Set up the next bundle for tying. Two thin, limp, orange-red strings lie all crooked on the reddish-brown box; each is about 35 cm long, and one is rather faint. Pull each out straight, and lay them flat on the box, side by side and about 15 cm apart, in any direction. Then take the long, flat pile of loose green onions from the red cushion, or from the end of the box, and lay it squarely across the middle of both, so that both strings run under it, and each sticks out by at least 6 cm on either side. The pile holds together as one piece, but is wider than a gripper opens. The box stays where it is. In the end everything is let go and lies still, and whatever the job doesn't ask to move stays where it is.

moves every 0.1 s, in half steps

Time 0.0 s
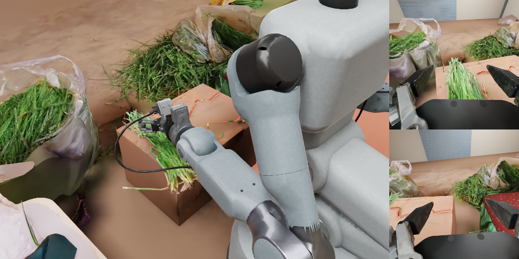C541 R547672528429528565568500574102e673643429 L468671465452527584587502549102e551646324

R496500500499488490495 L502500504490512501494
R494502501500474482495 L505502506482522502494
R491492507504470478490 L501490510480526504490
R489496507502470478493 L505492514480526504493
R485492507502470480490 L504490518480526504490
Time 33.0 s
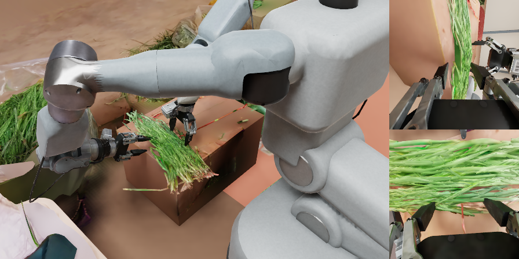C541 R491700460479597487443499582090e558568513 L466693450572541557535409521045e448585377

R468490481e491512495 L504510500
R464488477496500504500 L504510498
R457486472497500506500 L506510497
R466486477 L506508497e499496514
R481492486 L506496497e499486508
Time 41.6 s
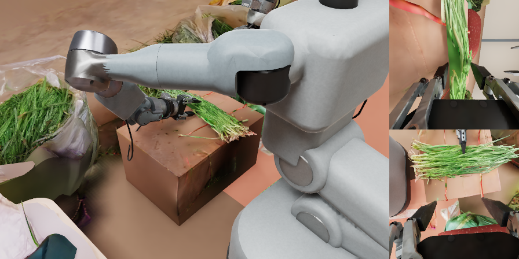C541 R547663522471593477435499576091e635538522 L508692501567541562533409524046e450589397

L457504470
L455506468
L457488470
L459472470
L457448470493496513500
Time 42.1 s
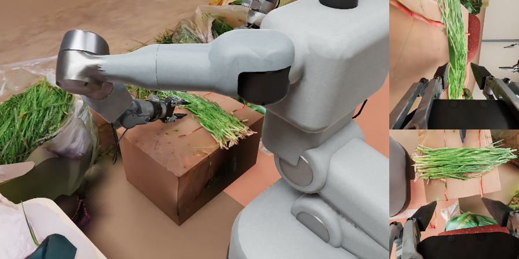C541 R547663522471593477435499576091e635538522 L497689494565543562535410526046e449584389

L459434466486496525500
L465414465485496528500
L471412467485496528500
L486448477492498517500
L503480492
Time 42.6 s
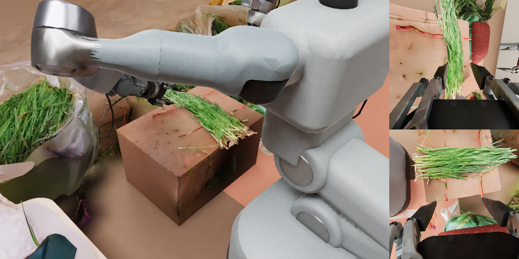C541 R547663522471593477435499576091e635538522 L489672488553561559551421536046e449566374

L503506490
L497506494
L497506494
L500504496
hold
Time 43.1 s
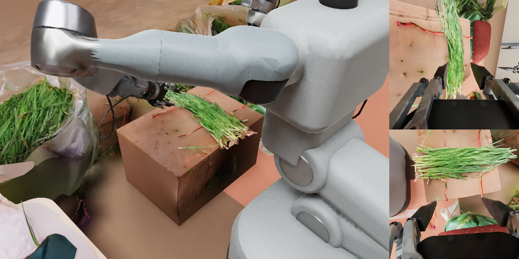C541 R547663522471593477435499576091e635538522 L490673487552561559551422536046e449566374

hold
hold
hold
hold
hold
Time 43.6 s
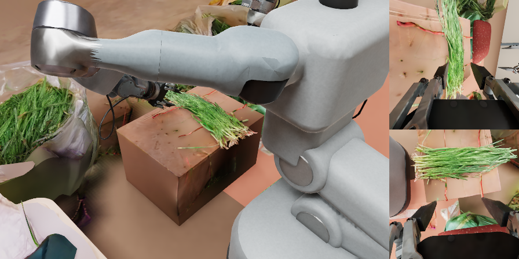C541 R547663522471593477435499576091e635538522 L490673487552561559551422536046e449566374

hold
hold
hold
hold
hold
